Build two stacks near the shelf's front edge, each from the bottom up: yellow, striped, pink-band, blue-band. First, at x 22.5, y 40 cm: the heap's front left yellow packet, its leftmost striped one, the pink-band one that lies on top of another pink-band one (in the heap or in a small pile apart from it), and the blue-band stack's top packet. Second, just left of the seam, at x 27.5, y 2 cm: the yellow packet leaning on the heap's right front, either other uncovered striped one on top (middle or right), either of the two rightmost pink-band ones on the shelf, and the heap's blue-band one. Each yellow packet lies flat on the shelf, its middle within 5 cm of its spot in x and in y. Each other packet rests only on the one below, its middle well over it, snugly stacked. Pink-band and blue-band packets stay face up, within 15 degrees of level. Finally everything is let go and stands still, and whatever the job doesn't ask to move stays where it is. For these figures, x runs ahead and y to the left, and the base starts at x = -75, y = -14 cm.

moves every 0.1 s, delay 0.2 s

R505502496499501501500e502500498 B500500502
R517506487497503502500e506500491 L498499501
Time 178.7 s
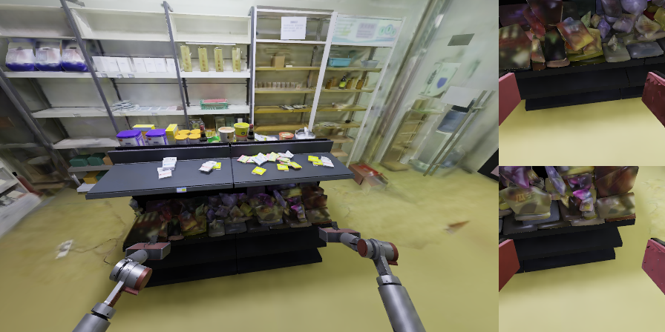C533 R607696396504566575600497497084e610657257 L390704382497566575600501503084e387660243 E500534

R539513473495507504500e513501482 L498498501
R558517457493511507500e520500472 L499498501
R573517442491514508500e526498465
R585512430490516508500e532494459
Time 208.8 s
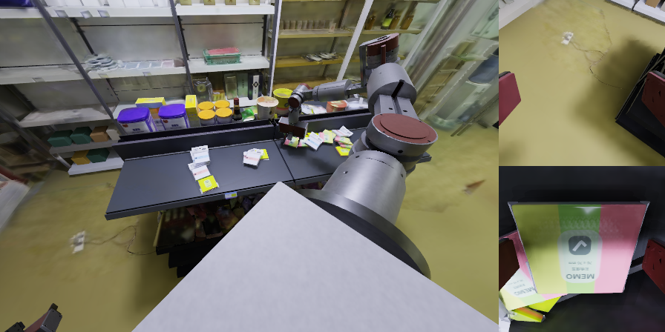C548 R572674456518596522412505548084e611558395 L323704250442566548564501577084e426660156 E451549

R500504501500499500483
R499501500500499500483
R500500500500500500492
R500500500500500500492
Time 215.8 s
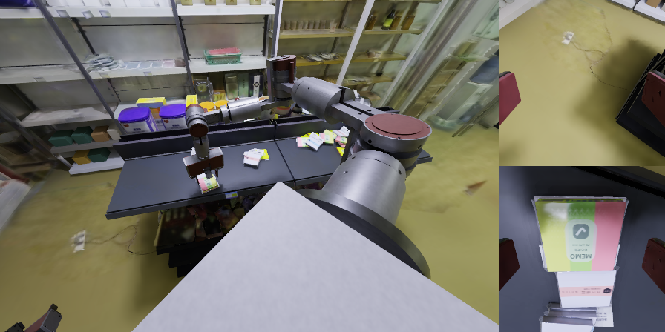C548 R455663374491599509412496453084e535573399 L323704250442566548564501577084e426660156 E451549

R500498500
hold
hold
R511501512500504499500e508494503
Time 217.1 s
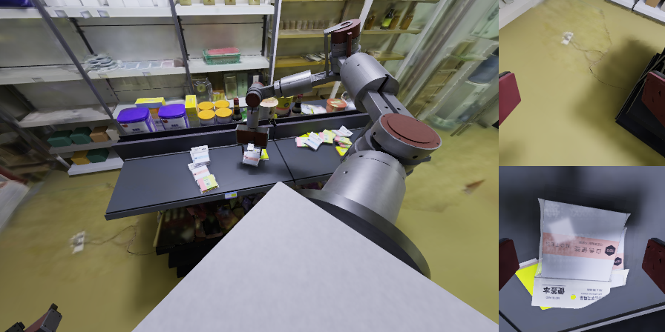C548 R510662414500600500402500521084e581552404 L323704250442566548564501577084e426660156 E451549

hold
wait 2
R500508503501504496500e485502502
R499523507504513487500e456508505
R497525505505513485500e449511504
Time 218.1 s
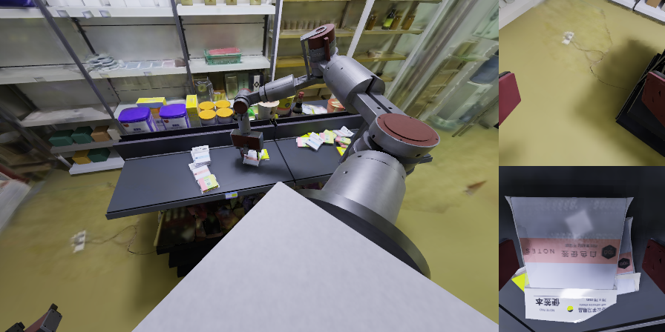C548 R507669416514599503407512535084e567555405 L323704250442566548564501577084e426660155 E451549

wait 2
R504503500500501501500
R508507500500501502500
R507508500
R503507500
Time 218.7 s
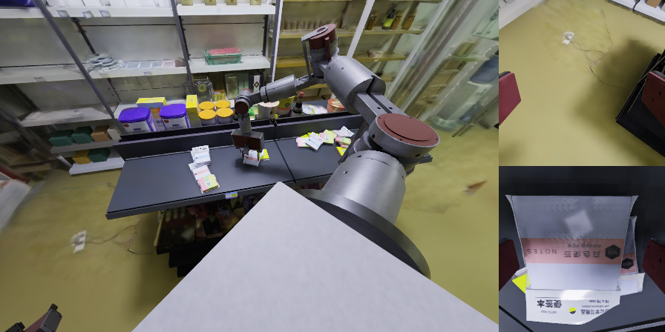C548 R509670415513599503407511535084e568555405 L323704250442566548564501577084e426660156 E451549

R501506500
R501506500
R501504500500500500483
R500501500500500500483
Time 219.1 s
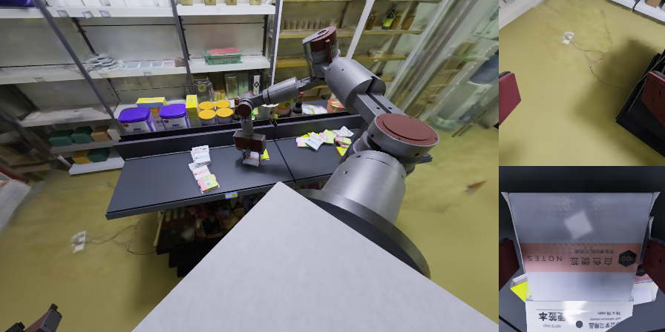C548 R510673415513599503407511535084e569556405 L323704250442566548564501577084e426660156 E451549

R500500501500500501492
R500500501500500500492
R500500500500501500492
R500494500
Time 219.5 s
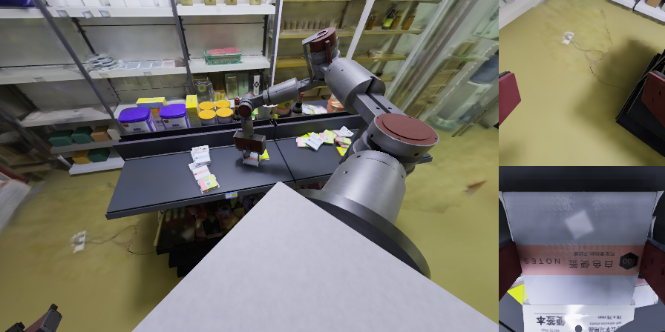C548 R510673416512599503407510536076e569556405 L323704250442566548564501577084e426660156 E451549

R499488500
R499486500
R499490500
R499490500500500503490
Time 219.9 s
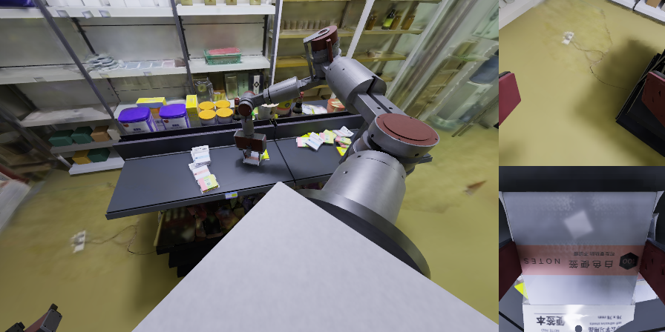C548 R511670415513599503407511536076e571555405 L323704250442566548564501577084e426660155 E451549

R500487500499500506490
R500486501498500507490
R500486500499500507490
R499486500499501507490
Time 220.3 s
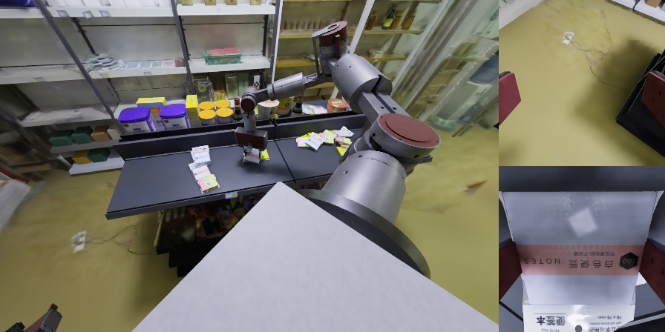C548 R511665415505600501407504535076e578553404 L323704250442566548564501577084e426660156 E451549

R500490501499501505490
R500496501
hold
hold
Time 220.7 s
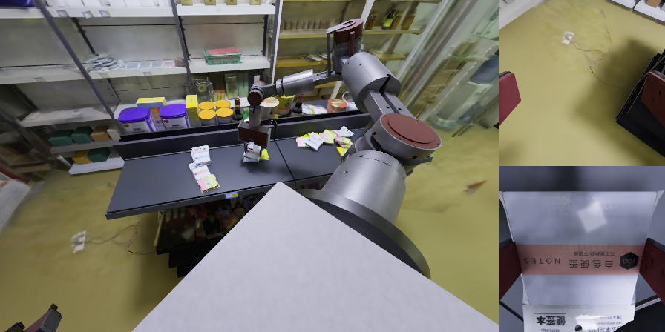C548 R511662415500600500407500536076e582552403 L323704250442566548564501577084e426660156 E451549

hold
R492499497500496500490e493502501
R470498490501486499490e473507504
R443498479502475498490e448515505
R424500463502468498490e429524502
R413502445500465499490e420531496
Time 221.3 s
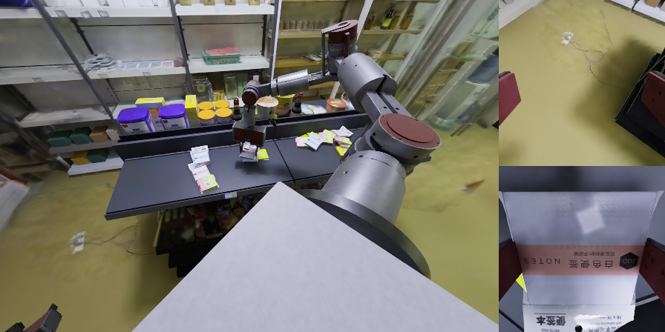C548 R497660412500600502401500516076e571556404 L323704250442566548564501577084e426660156 E451549

R416503435499465499490e421536488
R426503430498469500490e428536482
R443503437497476501490e445531481
R466501459497486501490e467519486
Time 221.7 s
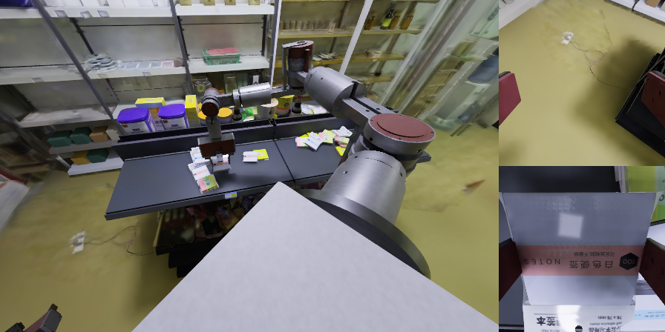C548 R462661386500600501406500465076e543567402 L323704249442566548564501577084e426660155 E451549

R488500483499495500490e488508494
R498499497
hold
hold
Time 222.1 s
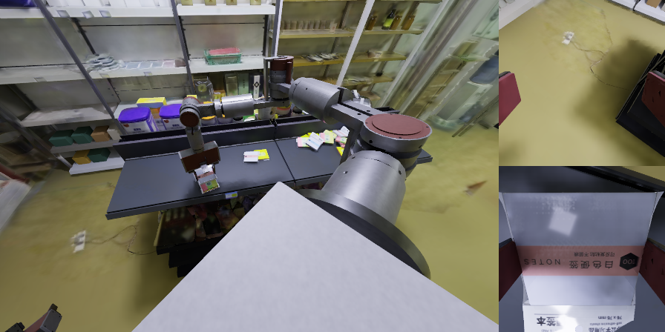C548 R453661376500600499411499454076e531574397 L323704250442566548564501577084e426660155 E451549

hold
R501506500
R501512500
R501514500
R500514500
R500514500
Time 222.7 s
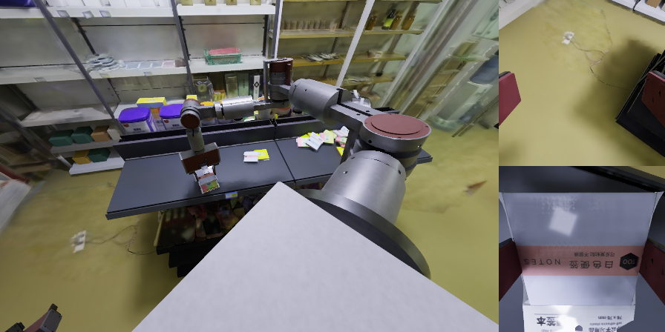C548 R453664376499600499411499454076e531576397 L323704250442566548564501577084e426660156 E451549

R501514500
R501514500
R500511500
R500508500
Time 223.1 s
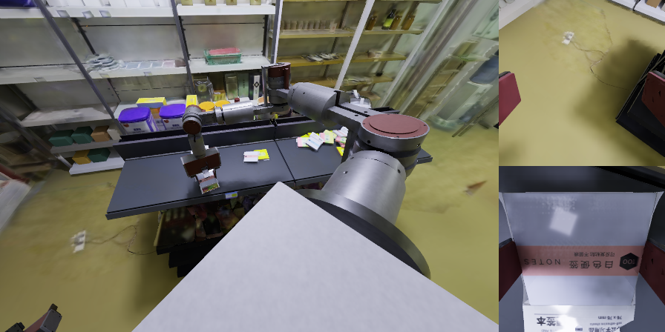C548 R453671376499600499411499454076e531579396 L323704250442566548564501577084e426660156 E451549

R500503500500500501514
R500500500500500501509
hold
hold
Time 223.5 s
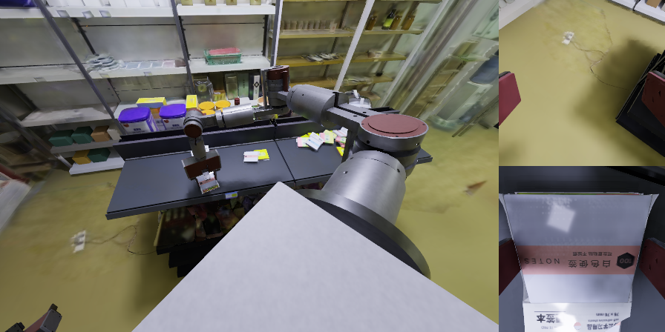C548 R453673375498600499411498454084e531580396 L323704250442566548564501577084e426660155 E451549

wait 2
R501494500
R501488500
R500487501
R500486501
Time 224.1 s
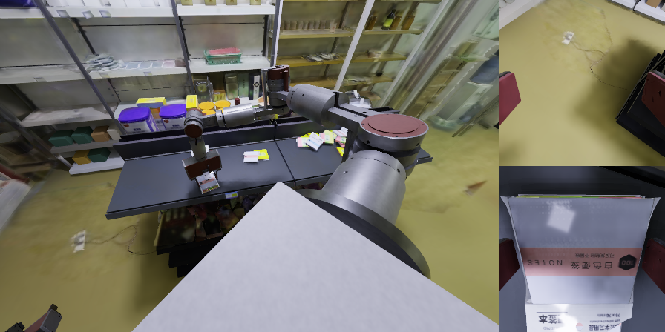C548 R454671375499600499411499453084e531580396 L323704250442566548564501577084e426660155 E451549

R500491500
R500491500
R500488500
R500486500
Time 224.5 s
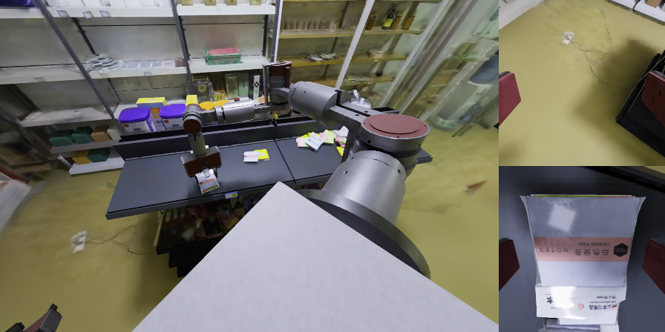C548 R454667376499600499411499453084e532577397 L323704250442566548564501577084e426660155 E451549

R500486500
R500491501
R500497501
hold
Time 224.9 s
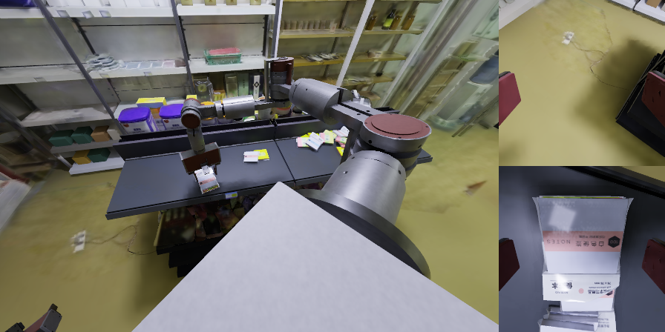C548 R454662376499600499411499454084e532575397 L323704250442566548564501577084e426660156 E451549

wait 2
R495499506e498501499
R482497522502502502500e495504497
R471495541504505505500e492508495
R467495555505506505500e489511493
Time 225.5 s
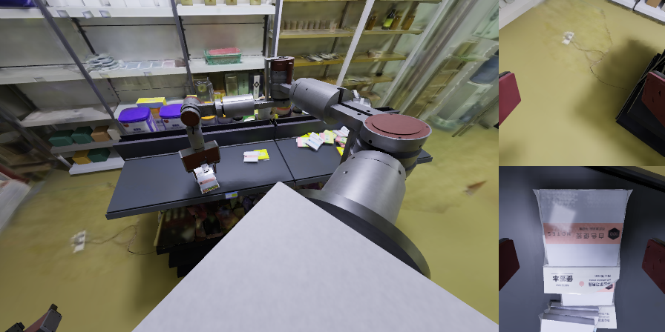C548 R450660381497600501411498455084e531575397 L323704250442566548564501577084e426660156 E451549

R473498562506507503500e486513491
R482501560504508501500e486513491
R492504553503508499500e487511491
R500507539501507499500e491509493
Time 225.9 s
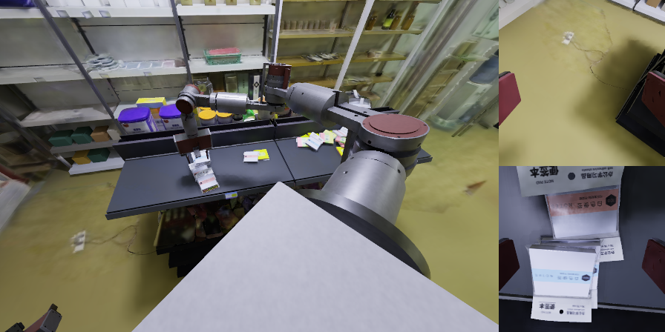C548 R439659406493599509407497463084e526579394 L323704250442566548564501577084e426660156 E451549

R503506522500504499500e496506496
R502503508e498502498
hold
hold
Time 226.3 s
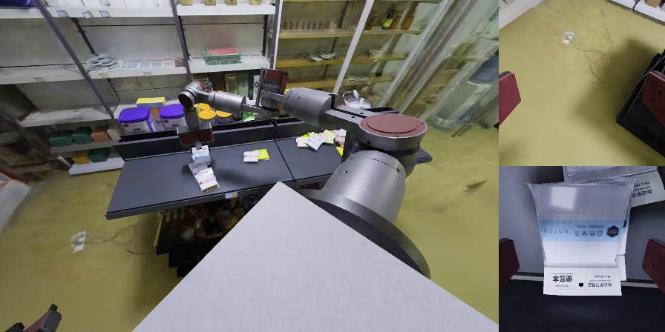C548 R440661417495599510405498470084e523582392 L323704250442566548564501577084e426660156 E451549

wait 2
R500508500e499503499
R500522498502501499500e498510496
R500524497e498512495
R500513498e499506498
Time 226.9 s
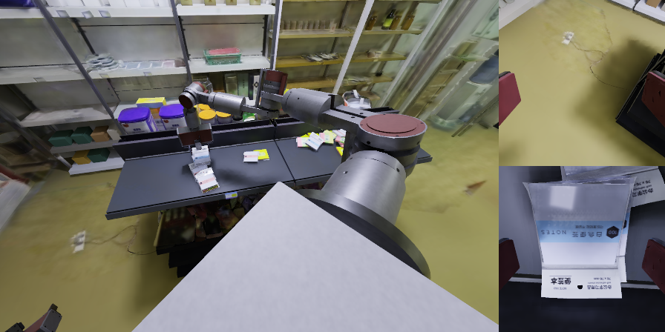C548 R439665417495599511405499470084e522584391 L323704250442566548564501577084e426660156 E451549

R501503500
hold
hold
hold
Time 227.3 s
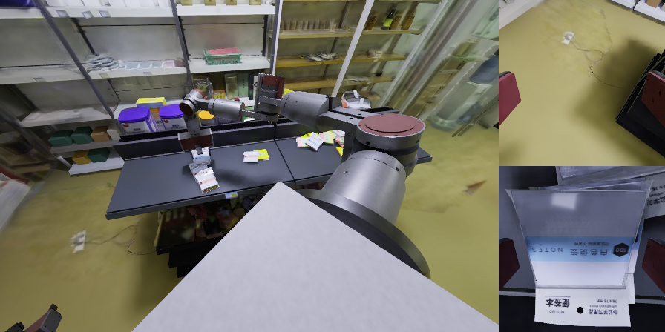C548 R439669416496599512405500470084e522586390 L323704250442566548564501577084e426660156 E451549

R500502500499501500500
R501503500
R502505501
R501506500
R500506500
R500506500
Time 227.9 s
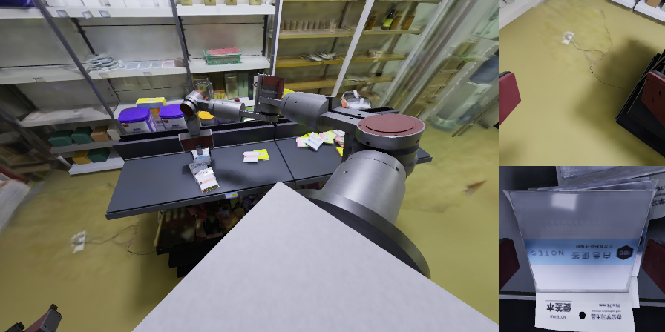C548 R440670416496599511404499471084e522587390 L323704250442566548564501577084e426660156 E451549

R500504500500500501483
R500501500500500501483
R500500500500500500492
R500500500500500500492
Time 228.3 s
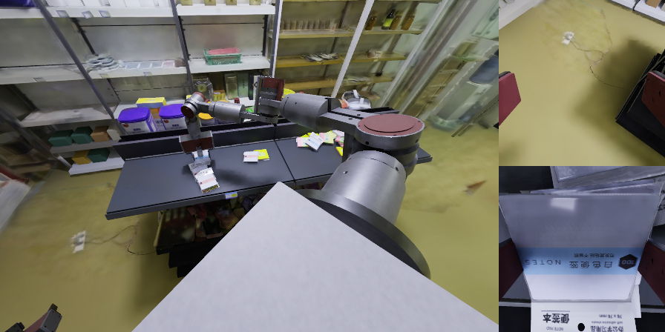C548 R440672416495599511404499471076e522588390 L323704250442566548564501577084e426660156 E451549

R500500500500500500492
R500494500
R500488500
R500487500
R500490501
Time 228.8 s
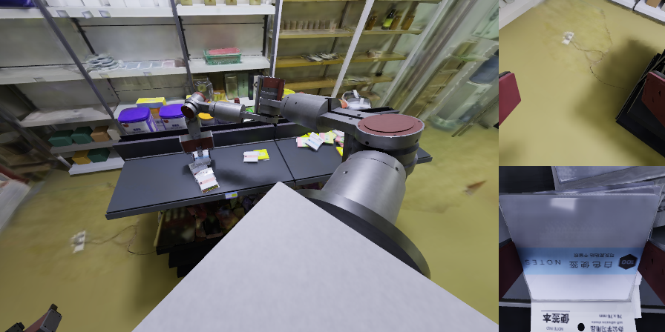C548 R440671416496599511404499471076e522587390 L323704250442566548564501577084e426660156 E451549

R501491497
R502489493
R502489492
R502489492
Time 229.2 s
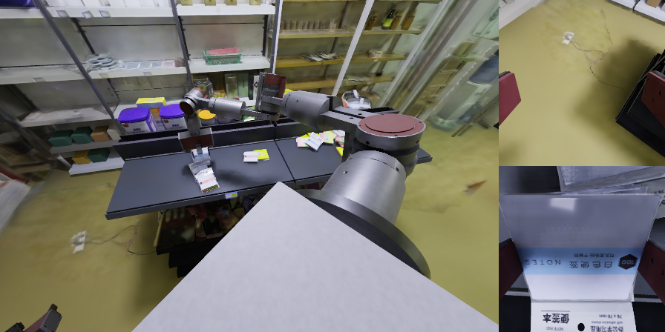C548 R440665414495599511404499471073e523585392 L323704250442566548564501577084e426660156 E451549

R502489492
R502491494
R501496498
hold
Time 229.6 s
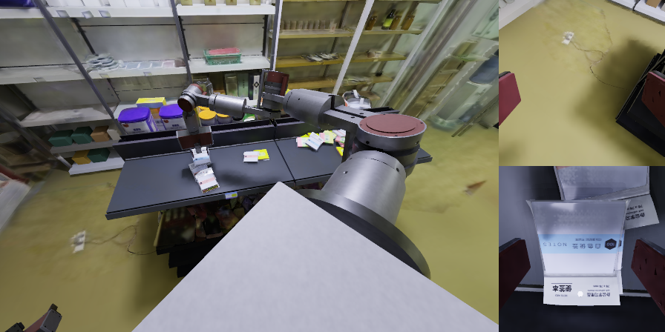C548 R441661411495599511404499471069e524584393 L323704250442566548564501577084e426660156 E451549

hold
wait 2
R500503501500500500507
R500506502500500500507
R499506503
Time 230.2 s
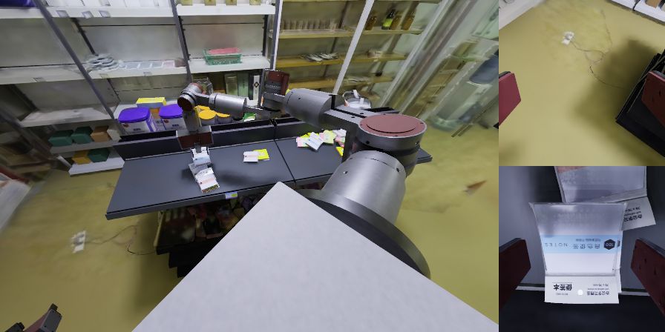C548 R441661411495599511404499471073e525583393 L323704250442566548564501577084e426660156 E451549

R499505503
R499505502
R500505501
R500503501
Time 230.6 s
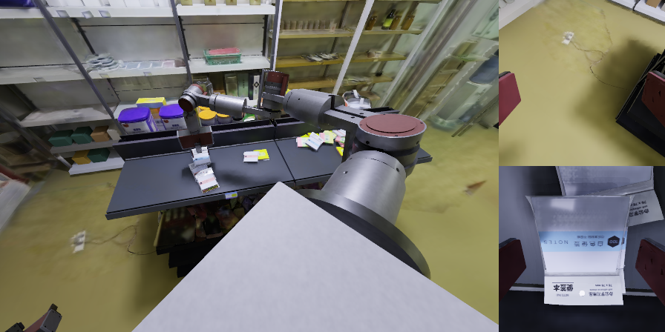C548 R441663413495599511404499471075e524584392 L323704250442566548564501577084e426660156 E451549

R500503502500500499509
R500503501500500499509
R499503501
R500503501
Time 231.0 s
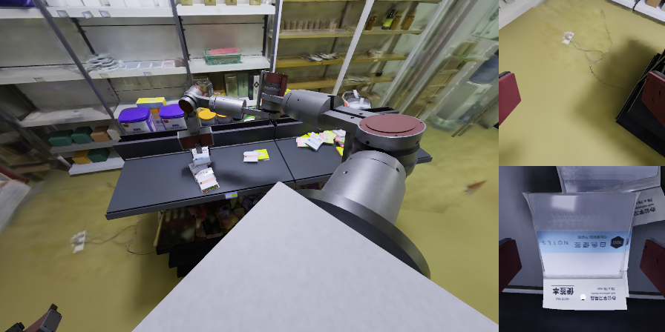C548 R440665414496599511404499471084e524585392 L323704250442566548564501577084e426660156 E451549

R500502501
R500502501
R500503501
R499502501
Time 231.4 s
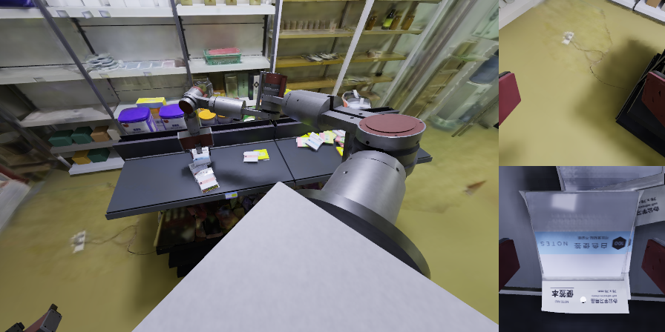C548 R440666414496599511404499471084e523585392 L323704250442566548564501577084e426660156 E451549

R500502501
R500502501
R500502501
R500502501
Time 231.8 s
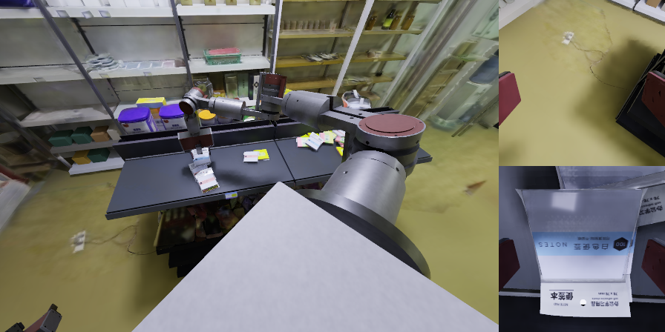C548 R440667415496599511404499471084e523585391 L323704250442566548564501577084e426660156 E451549

R500502501
R500502501
R500502501
hold
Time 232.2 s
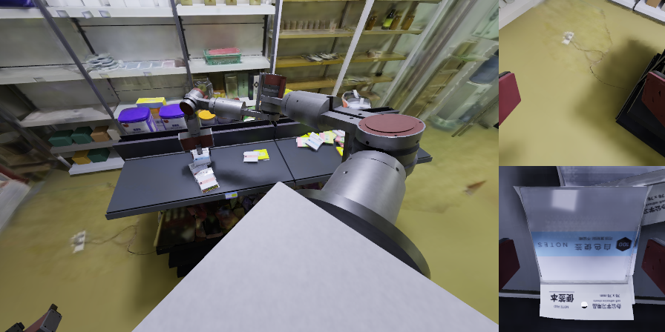C548 R440668415496599511404499471084e523586391 L323704250442566548564501577084e426660156 E451549

hold
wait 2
R500503499
R499506497500499501500
R499507498
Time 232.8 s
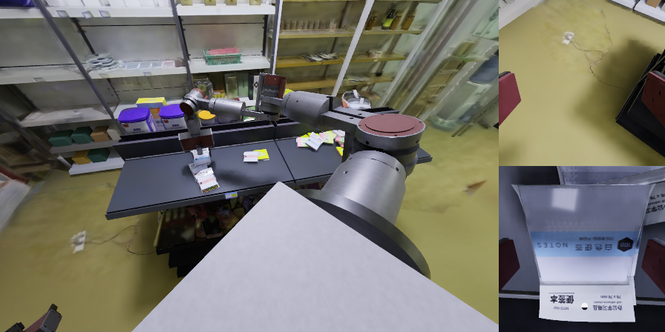C548 R440668415496599511404499471084e523586391 L323704250442566548564501577084e426660156 E451549

R500507500
R500507500
R501507500
R501503500500500500481
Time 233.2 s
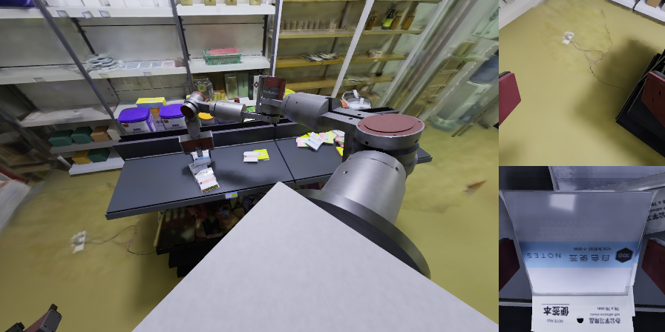C548 R440671414495599511404498471084e523588391 L323704250442566548564501577084e426660156 E451549

R500500500500500500481
R500500500500500500490
R500500500500500500490
R500500500500500500490
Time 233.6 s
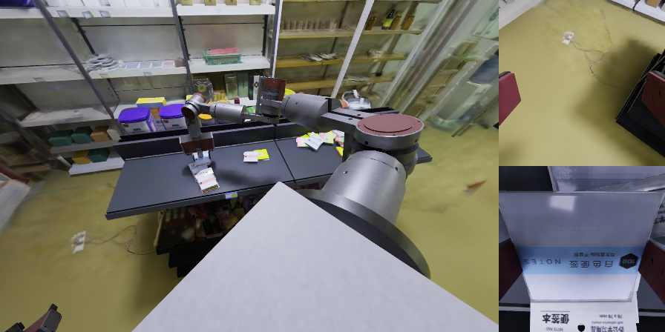C548 R440672414495599511404498471076e523588391 L323704250442566548564501577084e426660156 E451549

R500494500
R500488500
R500487500
R500490501
R501491497
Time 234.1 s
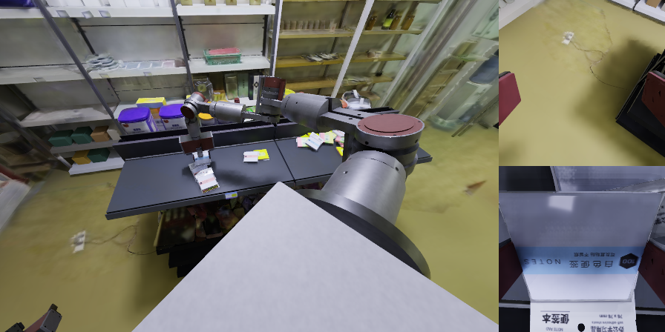C548 R440670414496599511405499470076e523587391 L323704250442566548564501577084e426660156 E451549

R502490493
R502489492
R502489492
R502489493
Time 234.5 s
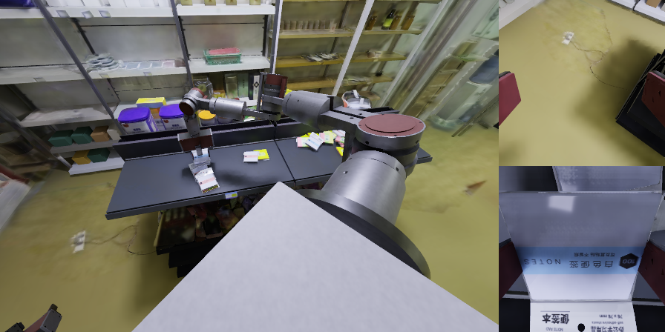C548 R441665411495599511405499470076e524585392 L323704250442566548564501577084e426660156 E451549

R502491494
R501495497
hold
hold
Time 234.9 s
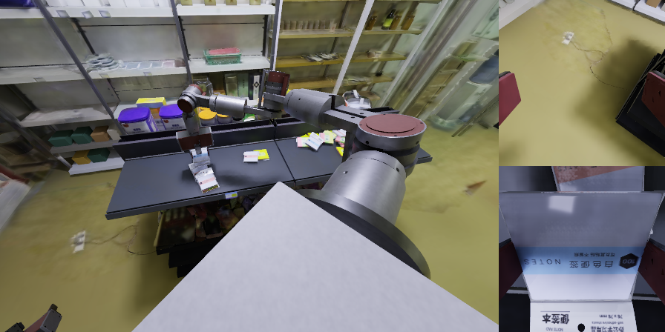C548 R441661409495599511405499470076e525584393 L323704250442566548564501577084e426660156 E451549

hold
R499498494500499501490e501498501
R498494477501496502490e505491504
R502493456502492502490e509484507
R513497442501490502490e512479509
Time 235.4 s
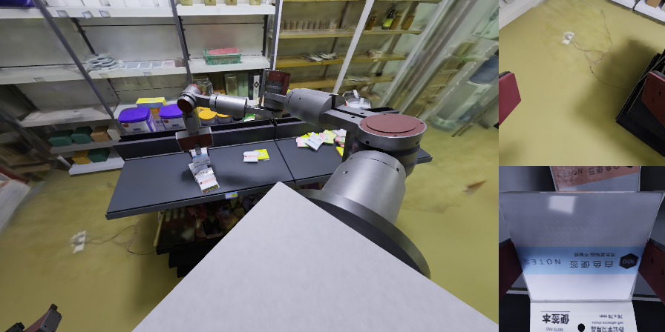C548 R441660404494599511405498468076e527581394 L323704250442566548564501577084e426660156 E451549

R527503436500489500490e514478509
R536506444498491497490e511481507
R528505464498495497490e507487504
R512502487e503495502
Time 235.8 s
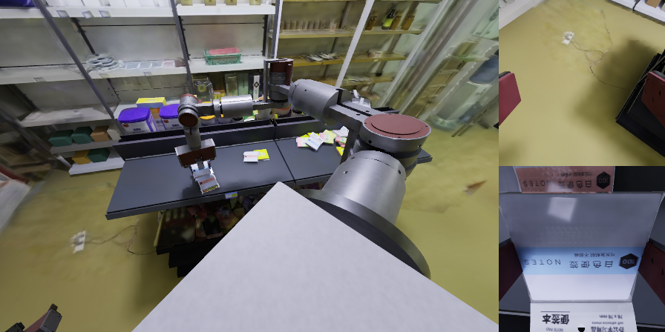C548 R450661378492599510411498455076e531575397 L323704250442566548564501577084e426660156 E451549

R502500498
hold
hold
hold
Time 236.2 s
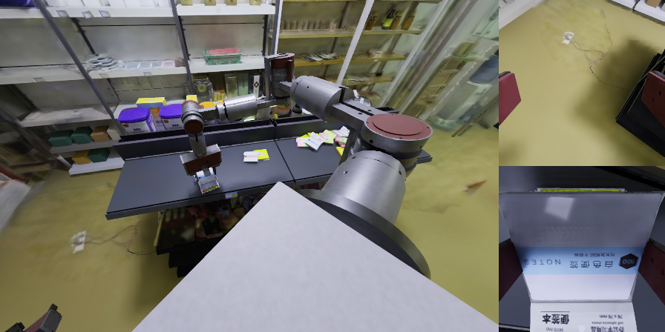C548 R454662375494599509412499453076e532573398 L323704250442566548564501577084e426660155 E451549

R500506500
R500512500
R500514500
R501514500
R501514500
R500509500
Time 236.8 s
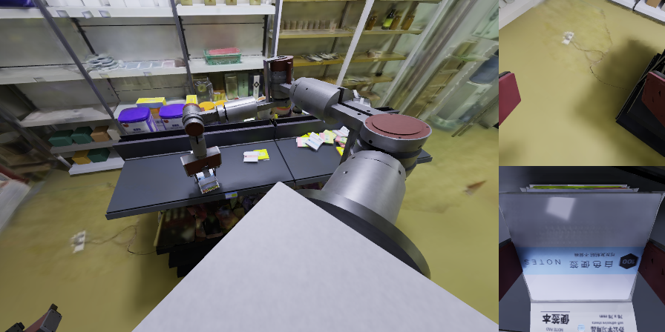C548 R453666376493599509411498454076e532574398 L323704250442566548564501577084e426660155 E451549

R500506500
R500506500
R500504500500499501514
R500501500500499501509
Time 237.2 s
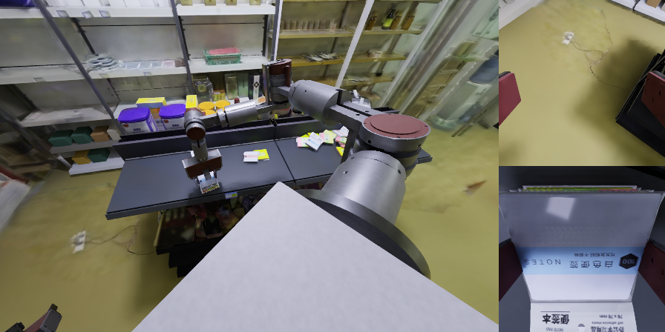C548 R453669376493599509411498454076e532576397 L323704250442566548564501577084e426660155 E451549

hold
hold
hold
hold
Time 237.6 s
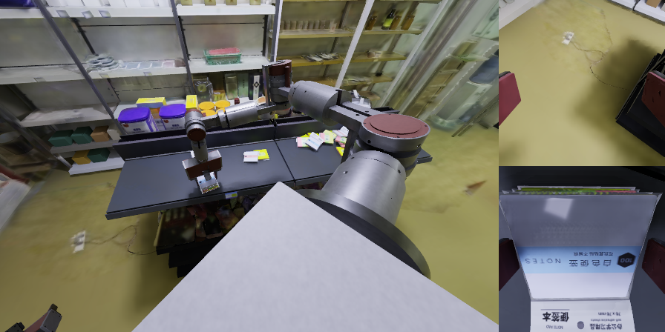C548 R453670376492599509412497453084e533576398 L323704250442566548564501577084e426660155 E451549

R500494500
R500488500
R500486500
R500486500
R500490500
R500490500
